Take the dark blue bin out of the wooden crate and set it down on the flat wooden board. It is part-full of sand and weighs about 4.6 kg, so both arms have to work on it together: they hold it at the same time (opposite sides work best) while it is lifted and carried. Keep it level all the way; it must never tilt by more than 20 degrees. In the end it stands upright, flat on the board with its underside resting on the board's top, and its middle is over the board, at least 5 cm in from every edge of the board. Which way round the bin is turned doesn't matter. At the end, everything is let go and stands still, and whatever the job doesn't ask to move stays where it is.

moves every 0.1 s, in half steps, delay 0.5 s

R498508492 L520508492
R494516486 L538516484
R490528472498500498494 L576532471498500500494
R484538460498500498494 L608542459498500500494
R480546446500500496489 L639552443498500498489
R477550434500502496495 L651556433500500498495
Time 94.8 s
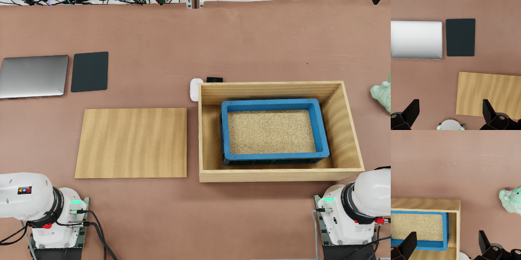C570 R639646396495599490600506504090e639593286 L378641396499599490600501506090e376593286

R477552426502502496490 L655558425500498498491
R477552422502502494495 L651560423500498498495
R479552420502502494491 L649560423500498498491
R479554422502502494500 L647560427500498498495
R481554422502502494491 L647560429500496498490
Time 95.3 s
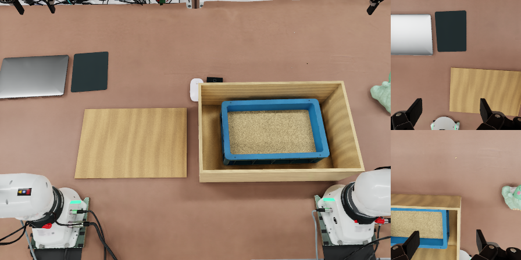C570 R637654392495599486600506504079e638593283 L397650391499599486600501504078e378593284

R483556424502502492495 L647560431498496498495
R483556426502502492490 L647560433498496498490
R483554426502502492500 L649560435498498498495
R483554428502502492491 L653564441496498496491
R485554428502502492495 L659566443496498496495
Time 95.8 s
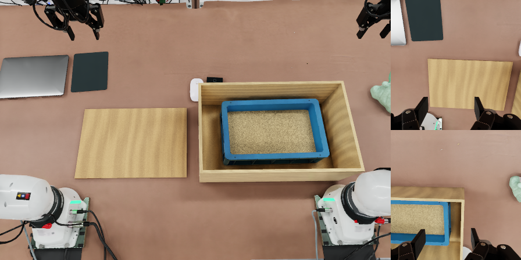C570 R633665380496598483600505504069e638592274 L427662379499599484600502503069e382592280

R485554428504502494493 L660568447494498496493
R485552430504502494500 L660568447492498496500
R483552428504502494500 L662566447492498496500
R481552428504502494500 L664562451492498496500
R479552430504502494500 L666560453494498498500
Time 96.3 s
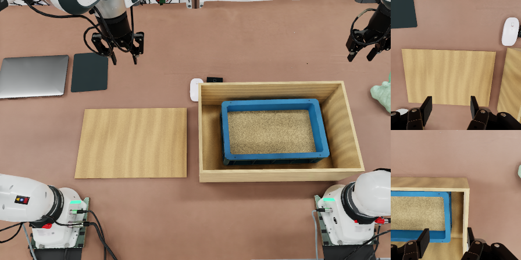C570 R629677369498598480600503504055e637592266 L454673366499599483600502502055e386593281

R479552430504502496500 L666560457494500500500
R479552432504504496500 L666562459
R477552432504504496500 L668564462496500500500
R475550434 L664562463496498498500
R473548434504504500500 L662560463496498498500
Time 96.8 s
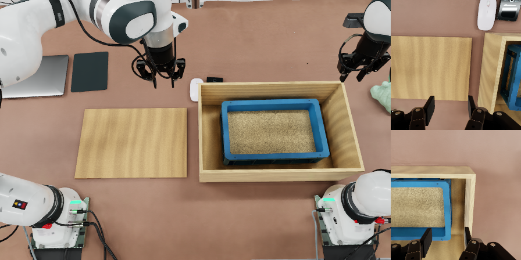C570 R626688358501597477600500504052e637593259 L483687353501598479600500502052e393597291

R475540442 L644552469496498498500
R476534448504504500500 L630544475
R480524458506504500500 L604532487498498500500
R480516466506504500500 L582524495
R484506478506504502500 L552510504
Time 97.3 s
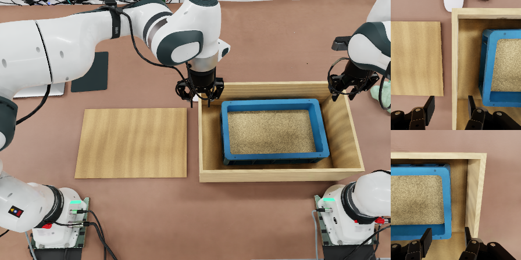C570 R623700347505597474600496504052e637594253 L511699342500597476600500501052e406606304

R486500486508504502500 L526502510
R488494490508504504500 L510494512
R488492492508504504500 L504492512
R488492492508504504500 L502492510
R488492492508504502500 L502494506
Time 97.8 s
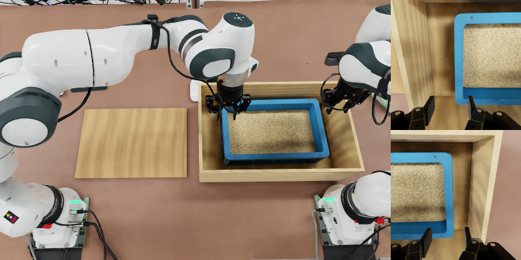C570 R621706340506596473600495504052e637595250 L529707336502596473600498501052e417617311

R492492492506502502500 L504496504
R494494492 L504498502
R496498496 L504502502
L502504502
hold
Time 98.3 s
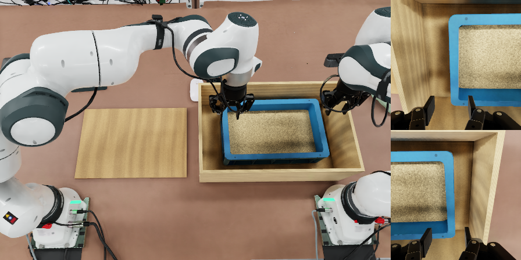C570 R620706340505596474600496503052e637595249 L530706337501596473600499502052e419619312

hold
hold
hold
hold
hold
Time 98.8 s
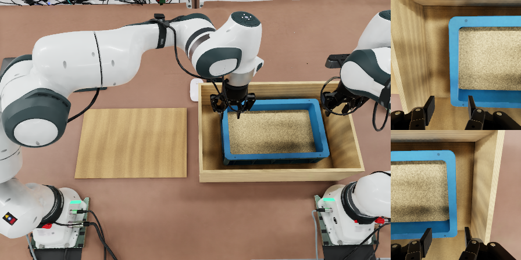C570 R619705339504597477600497503052e638596245 L530706338500597474600500502052e420619312

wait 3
R498522502 L498518496
R498542500 L498540494
R498576496 L498574494
R498600492 L500604494
R500618490 L502626496
R500624490 L504634496
R500620492 L504630498
R498614494 L504620500
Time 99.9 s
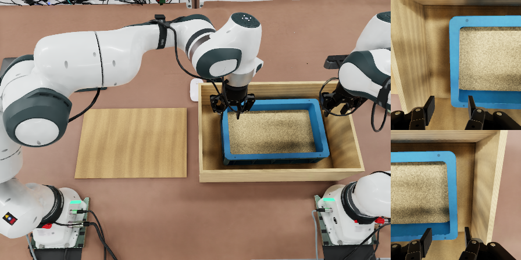C570 R619709339504597477600497503052e637595248 L530709337500597474600501502052e421621312

R498600496 L504602500
R498588496 L502588502
R500570498 L502568502
R502554498 L502554502
R504532498 L502534502502504496500
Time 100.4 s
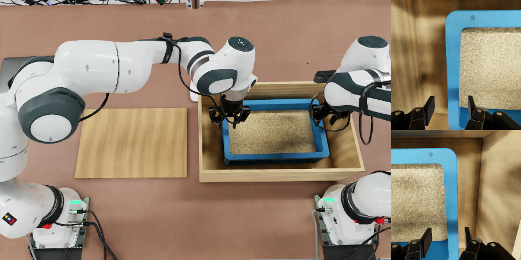C570 R619731339504597477600497503052e635593261 L530731337499596473600502503052e423626315

R504516498 L502520502502504496500
R506504500 L502510504502504494500
R506498500 L502506504502504494500
R506498500 L502506504502504494500
R506498500 L498506502
